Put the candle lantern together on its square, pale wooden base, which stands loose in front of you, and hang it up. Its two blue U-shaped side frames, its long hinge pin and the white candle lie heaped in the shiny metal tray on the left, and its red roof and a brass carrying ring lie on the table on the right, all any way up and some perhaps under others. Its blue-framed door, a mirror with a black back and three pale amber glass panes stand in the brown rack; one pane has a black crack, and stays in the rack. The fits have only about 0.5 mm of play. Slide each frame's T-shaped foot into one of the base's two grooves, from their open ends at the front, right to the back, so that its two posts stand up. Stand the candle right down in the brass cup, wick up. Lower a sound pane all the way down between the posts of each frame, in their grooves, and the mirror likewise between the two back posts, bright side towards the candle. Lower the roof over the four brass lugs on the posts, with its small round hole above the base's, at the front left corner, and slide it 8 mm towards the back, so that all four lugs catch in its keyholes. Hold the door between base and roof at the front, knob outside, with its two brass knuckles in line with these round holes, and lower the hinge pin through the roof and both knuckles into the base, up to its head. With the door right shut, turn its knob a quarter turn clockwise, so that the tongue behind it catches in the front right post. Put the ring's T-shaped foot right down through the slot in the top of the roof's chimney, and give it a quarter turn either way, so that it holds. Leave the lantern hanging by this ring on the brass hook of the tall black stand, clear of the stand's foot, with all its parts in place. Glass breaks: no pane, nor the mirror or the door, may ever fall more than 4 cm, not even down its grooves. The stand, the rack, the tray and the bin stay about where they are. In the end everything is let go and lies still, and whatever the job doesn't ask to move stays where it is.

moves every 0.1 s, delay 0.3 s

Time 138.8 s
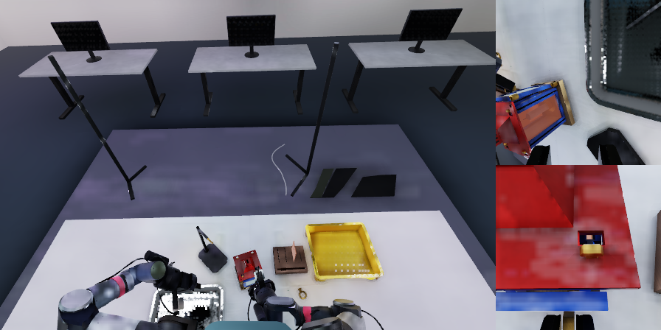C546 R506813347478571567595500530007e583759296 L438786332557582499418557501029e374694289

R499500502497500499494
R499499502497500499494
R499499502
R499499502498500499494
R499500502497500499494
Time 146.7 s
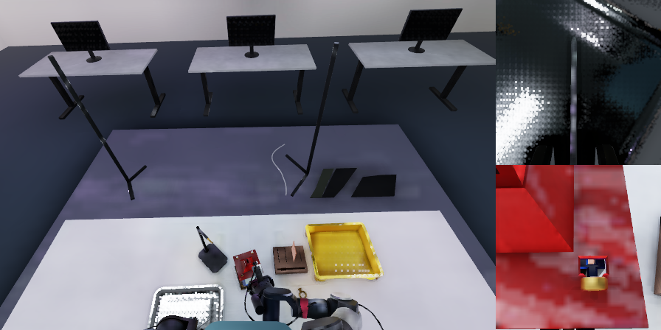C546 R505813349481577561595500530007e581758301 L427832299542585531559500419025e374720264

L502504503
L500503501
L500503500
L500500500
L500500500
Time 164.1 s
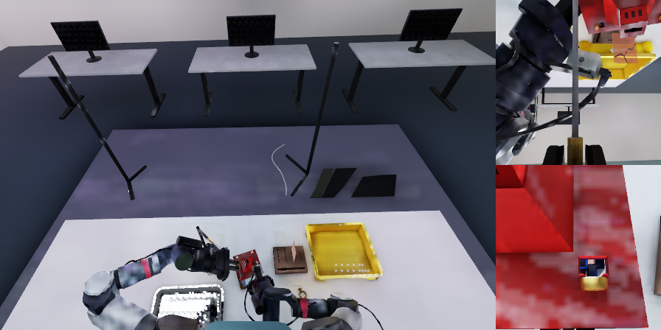C546 R505813349481577561595500530007e581758301 L485759346581558504495500600011e381707308

L500507501
L499509501499500499490
L499509501
L500507501
L501505500
L500505500
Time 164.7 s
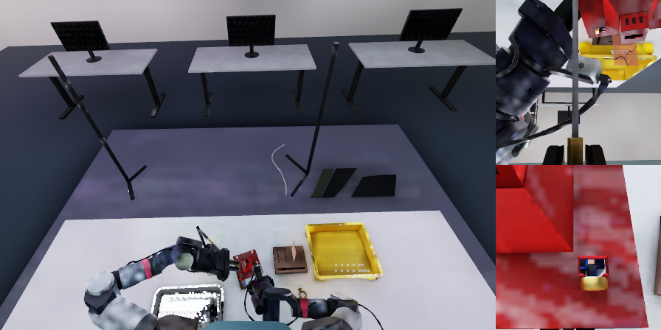C546 R505813349481577561595500530007e581758301 L485761346582557503495501600011e381708308

L500505500
L500505500
L500505500
L500506500
L500506500
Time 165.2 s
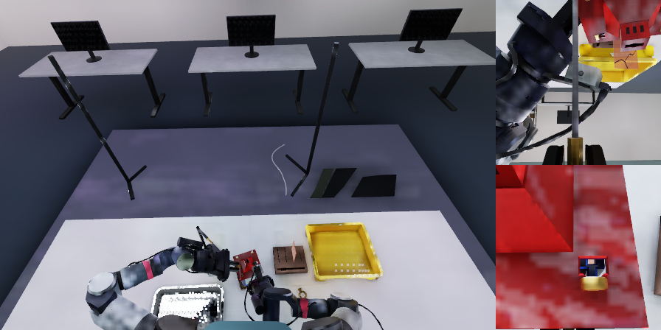C546 R505813349481577561595500530007e581758301 L485763346582557503495501600011e381710308

L500507499
L500508499
L499509499
L499508499
L500509500
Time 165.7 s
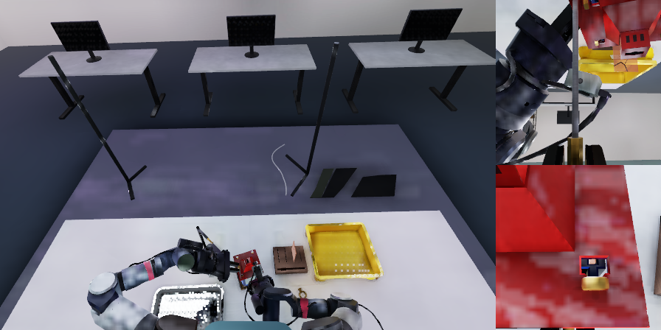C546 R505813349481577561595500530007e581758301 L485766346582557504495501600011e382712308

L500510500
L500510499
L500510499
L500511500
L500511500
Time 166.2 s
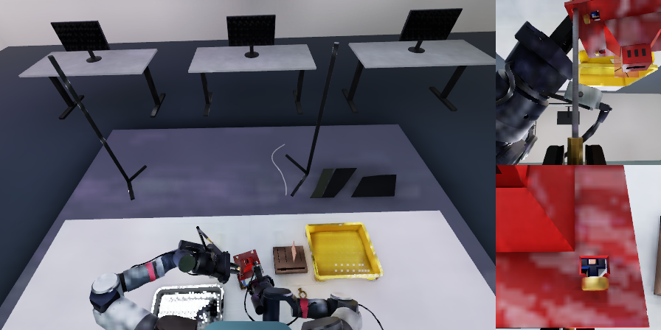C546 R505813349481577561595500530007e581758301 L485770346582557503495501600011e382714308

L500510499
L500510499
L500511500
L500511500
L500510500
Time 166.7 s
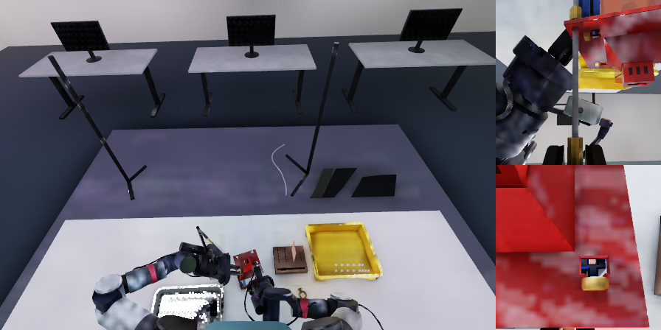C546 R505813349481577561595500530007e581758301 L485775346582557503495501600011e383717308

L500510499
L500511499
L500511500
L500510500
L500510500
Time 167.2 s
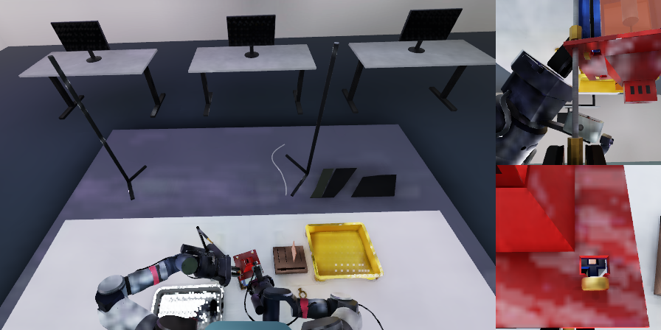C546 R505813349481577561595500530007e581758301 L485780346582557503495501600011e383721308

L500510500
L499510500
L499510500
L500511500
L500511500
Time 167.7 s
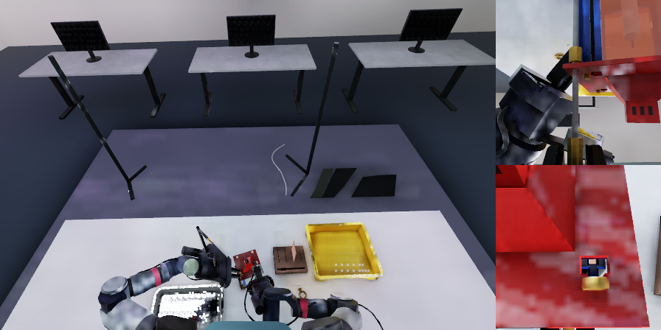C546 R505813349481577561595500530007e581758301 L485785346582557503495501600011e384724308

L500510500
L500506500
L500506500
L499507500
L499507500
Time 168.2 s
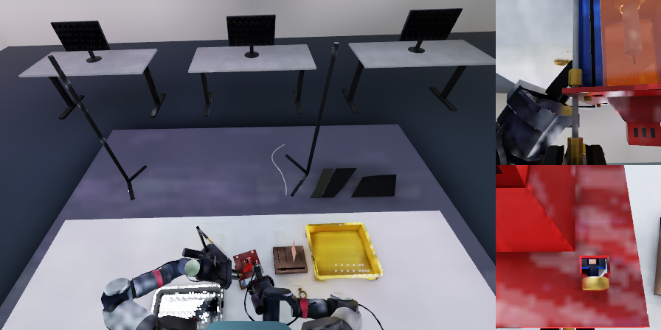C546 R505813349481577561595500530007e581758301 L485789346582557503495501600011e385727307

L500506500
L500506500
L500506500
L499505500
L499504500
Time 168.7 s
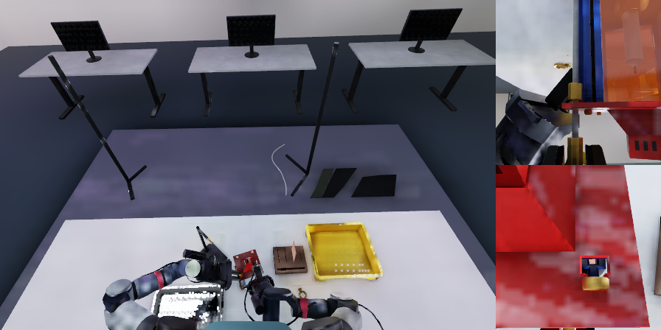C546 R505813349481577561595500530007e581758301 L485792346582557503495501600011e386729307

L500504500
L500504500
L500504500
L499504500
L499505500
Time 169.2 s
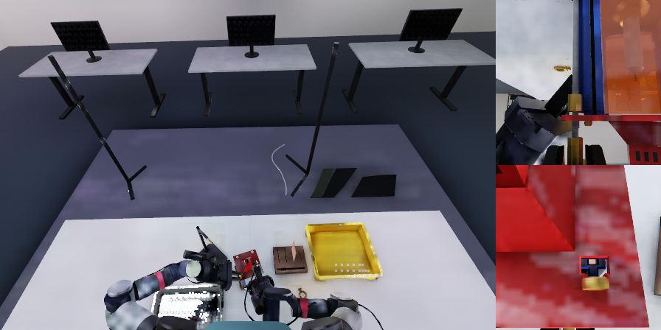C546 R505813349481577561595500530007e581758301 L485794346582557503495501600011e387731307

L499505500
L500500500
hold
hold
hold
